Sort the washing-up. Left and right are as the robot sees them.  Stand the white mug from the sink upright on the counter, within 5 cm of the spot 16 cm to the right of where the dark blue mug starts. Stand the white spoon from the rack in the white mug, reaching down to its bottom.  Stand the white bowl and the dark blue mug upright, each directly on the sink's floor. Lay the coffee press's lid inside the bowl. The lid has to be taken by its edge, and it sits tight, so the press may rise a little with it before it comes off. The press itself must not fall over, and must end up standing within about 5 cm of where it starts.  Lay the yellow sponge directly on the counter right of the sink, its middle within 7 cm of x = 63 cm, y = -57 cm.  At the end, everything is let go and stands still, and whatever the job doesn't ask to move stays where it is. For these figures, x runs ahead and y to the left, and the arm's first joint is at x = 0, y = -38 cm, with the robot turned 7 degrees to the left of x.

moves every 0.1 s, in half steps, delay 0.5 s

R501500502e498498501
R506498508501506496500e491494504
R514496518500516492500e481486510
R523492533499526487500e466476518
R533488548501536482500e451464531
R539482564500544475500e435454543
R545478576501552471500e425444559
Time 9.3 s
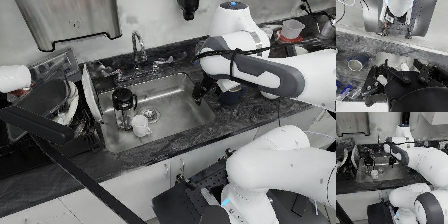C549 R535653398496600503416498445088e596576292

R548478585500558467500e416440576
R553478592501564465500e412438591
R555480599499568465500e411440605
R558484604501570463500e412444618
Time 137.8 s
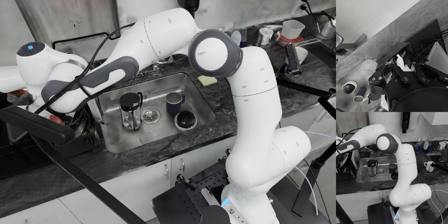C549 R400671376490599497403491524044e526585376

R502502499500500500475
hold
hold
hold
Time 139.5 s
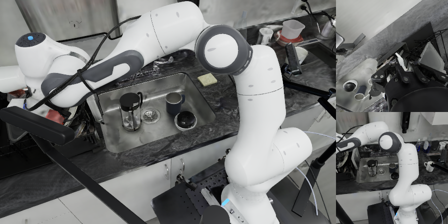C549 R401662376487599498404487524026e531581374

R495378534468492498490
R494368540461490498490
R498358539468482502490
R504358534474472506490
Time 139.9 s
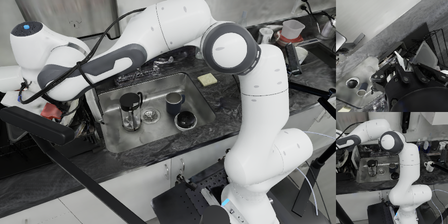C549 R402653376486599500404486526026e533578372

R514378535480468507490
R523400539482466508490
R544434553483462508490
R564460566485460511490
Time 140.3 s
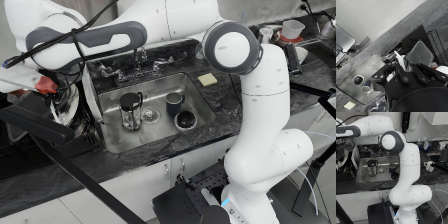C549 R406635381490599490404493526026e534577372

R597488581487450511490
R624508590489444510490
R648524590494436509490
R657532586498434510490
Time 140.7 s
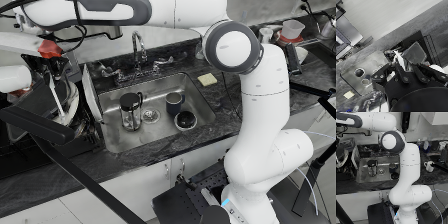C549 R412618387491599487401493512026e536577373

R661534579501430511490
R661532573503428511490
R660530570503426511490
R657526572504424509490
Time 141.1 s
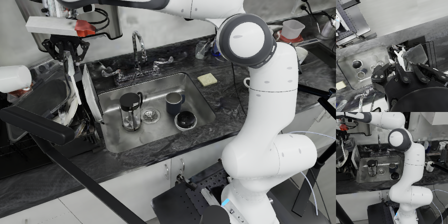C549 R429619400493598481401490487026e547575377

R658522578504422509490
R654518577503420511490
R650512576499418512490
R648510573495418513490
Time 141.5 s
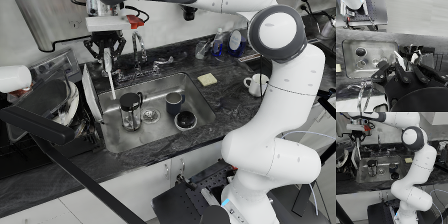C549 R455626412498598479412488454026e565572378

R648508573492420514490
R648510573492420514490
R650510574491422512490
R651512572491424510490
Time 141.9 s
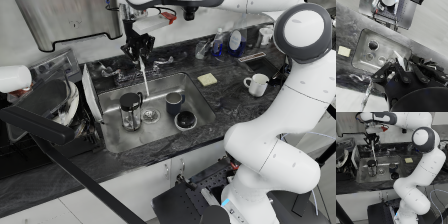C549 R478633422508598484432494427026e578571376

R651512572492428508490
R651512572492430506490
R653514572493432504490
R655514571493436504490
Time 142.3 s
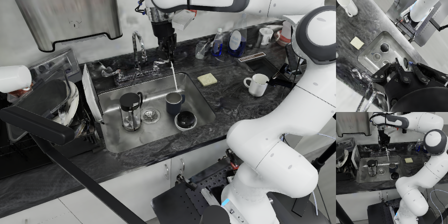C549 R508638434519597488470495405026e593577378

R655516571493440502490
R658518570493444502490
R646518565493452502490
R635516560493458504490
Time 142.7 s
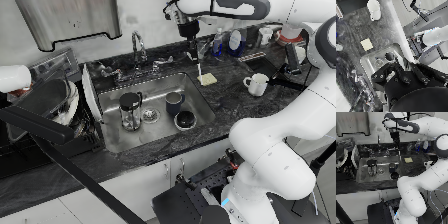C549 R534642444528596493504492400026e606583378

R613514552495466505490
R595514547494472507490
R570514541496478507490
R553514536498484508490
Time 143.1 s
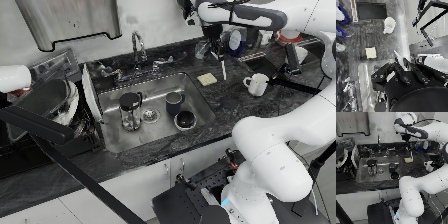C549 R560647454536593499531487406026e617588374

R527508530498488510490
R512504526499490512490
R502500523499492512490
R502500523501494513490
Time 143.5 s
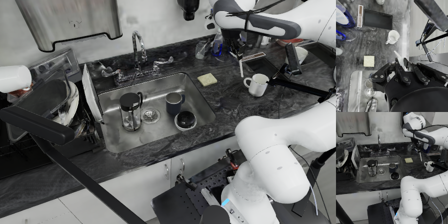C549 R575649459539592502542484411026e624592370

R502500523501494513490
R502498523501494513490
R501498521499496512490
R500498515499498510490
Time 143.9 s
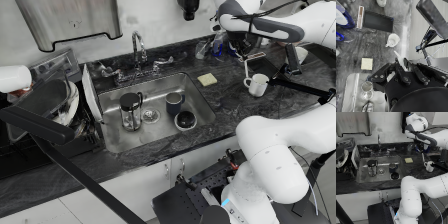C549 R580650460540592502545482412026e626594369

R499496512500500508490
R496494507
R495494503
R496494501
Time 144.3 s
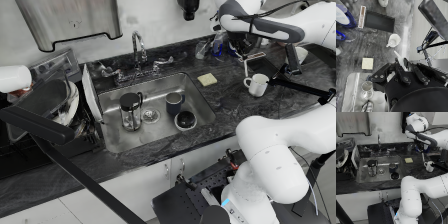C549 R580651461539592503547483413026e627595369

R496496499
hold
hold
R505498497
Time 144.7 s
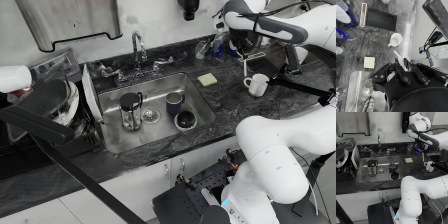C549 R581651463534594503548485414026e629598369

R507498498
R507498498
R507498498
R504498499
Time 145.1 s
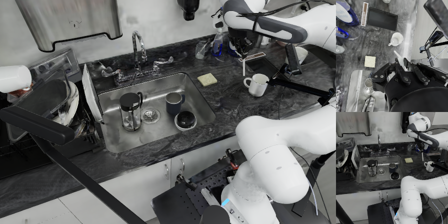C549 R579650463533594504549486414026e628598370

hold
hold
hold
R524502504
R546504508
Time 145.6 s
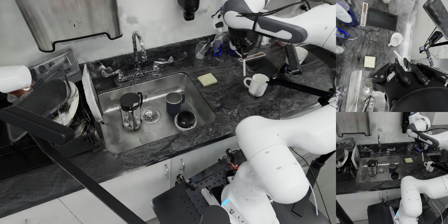C549 R580650463534594503549485414026e628598370

R576508511
R596512512500498502490
R598516513
R590520513502496507490
R562538514505494505490
R538554512505494503490
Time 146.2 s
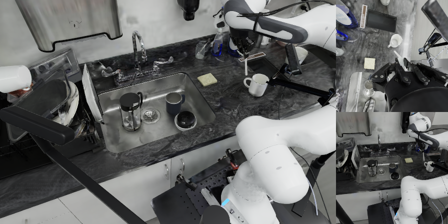C549 R584650464536593503547485413026e629598368

R511576507504492501490
R491592502505492497490
R482598497507492496490
R477596494510494494490
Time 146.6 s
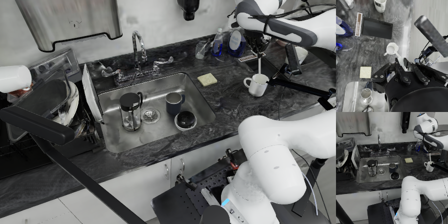C549 R599651465537593503545484412026e632598364

R473590493510496492490
R473584493512496493490
R470578494513496491490
R470574494511496490490
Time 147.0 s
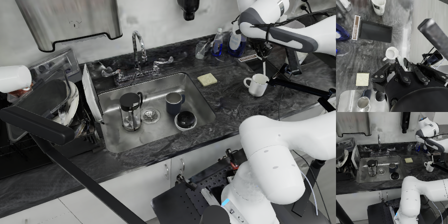C549 R605659467541591504545483413026e633599363

R471568493510496492490
R472560495510498494490
R474552495507498496490
R477544494507498498490
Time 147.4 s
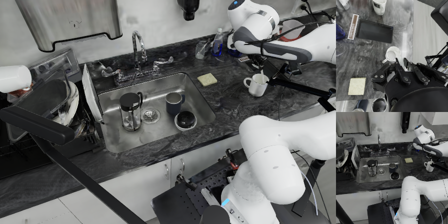C549 R605671467549587508545482412026e634601364

R477532494506496500490
R479524495506496501490
R479518495506496501490
R479514495
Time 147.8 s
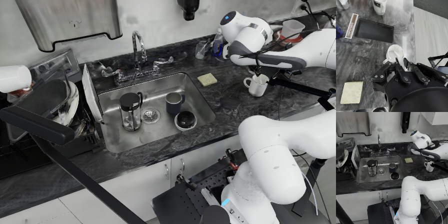C549 R604679467554584510544482412026e634602365

R479514493
R479514493
R483512494
R491508494
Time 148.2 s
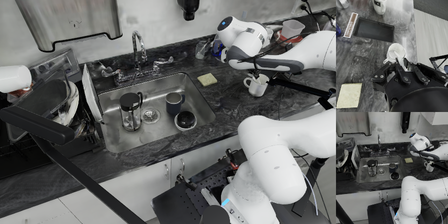C549 R603682467556582511544482412026e634603366

R497504495
hold
R504498499
R504496501
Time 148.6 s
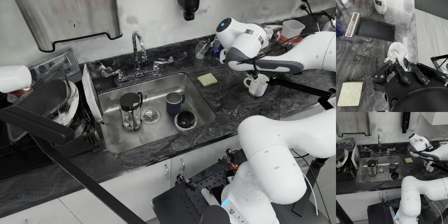C549 R601683467555583513545484412026e634603366

R501496502
R500496502
R498496501
R500496502
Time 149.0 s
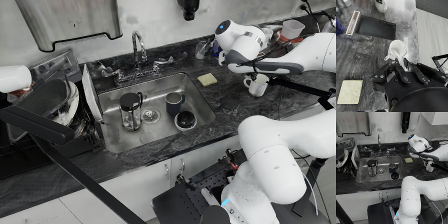C549 R601684466554583513545484412026e634603366

R500496502
hold
hold
hold
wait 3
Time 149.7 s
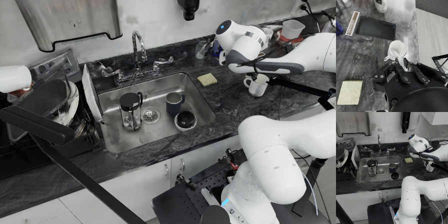C549 R601684466555583514545485412026e634603366

R498500500498500501525
R498500500498500501525
R498500500498500501525
R498500500498500501516
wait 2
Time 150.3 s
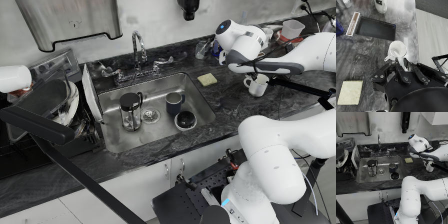C549 R601683466555583514545485412025e634602366

hold
hold
hold
hold
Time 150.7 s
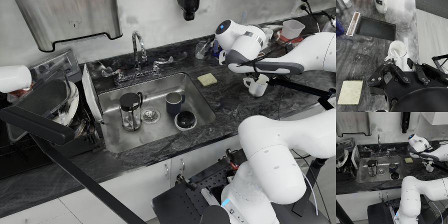C549 R601683466555583514545485412050e634602366

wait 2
R492484498
R485468496
R477446492
R473434491
R473414491
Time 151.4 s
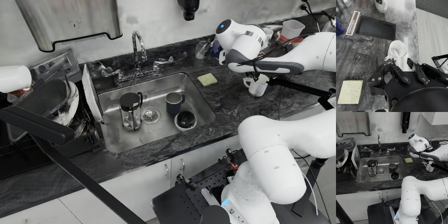C549 R601683466554583513546484412050e634602366

R475400492
R481400493501502494500
R486408497501502494500
R494428499501502494500
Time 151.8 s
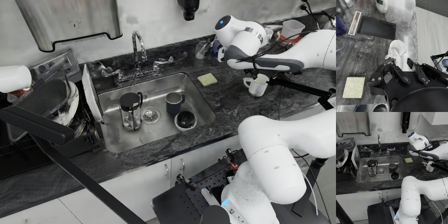C549 R598679466553584513546485412050e633601366

R500446498500502494500
R506470500
R512486501
R514494502
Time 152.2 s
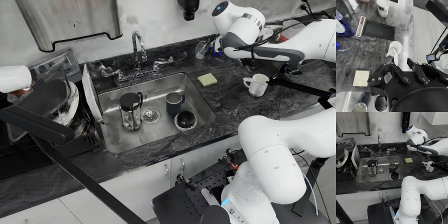C549 R591663464552584514546485413050e630596365

R516496500
R516498500
R514498502
R510500501
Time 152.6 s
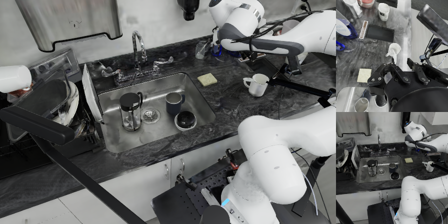C549 R589657464553583514547485413050e628593365

R508500500
R506502500
R504500499
hold
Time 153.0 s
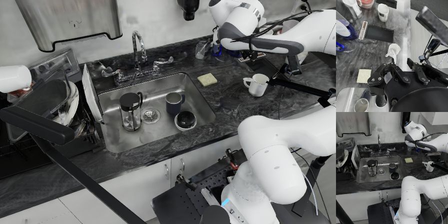C549 R590656464554583513546484413050e628593365

hold
hold
hold
hold
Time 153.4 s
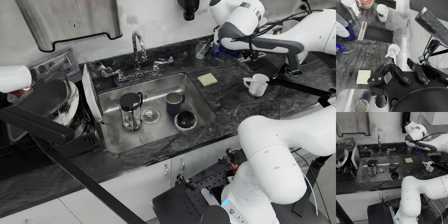C549 R591656464555583513545484412050e627592365

hold
hold
hold
hold
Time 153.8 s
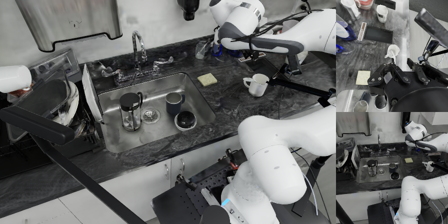C549 R592656464555582513545484412050e627592364

hold
hold
hold
hold
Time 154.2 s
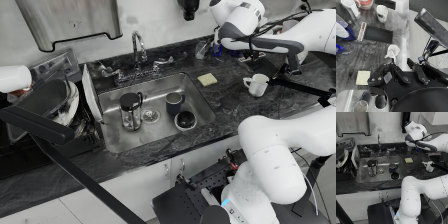C549 R592656464555582513545484412050e627592364

hold
hold
hold
hold
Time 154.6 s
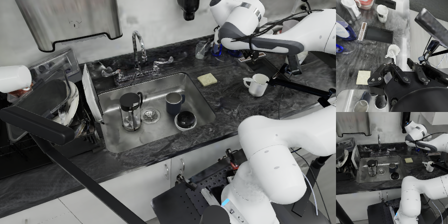C549 R592656464555583513545484412050e627592364

done
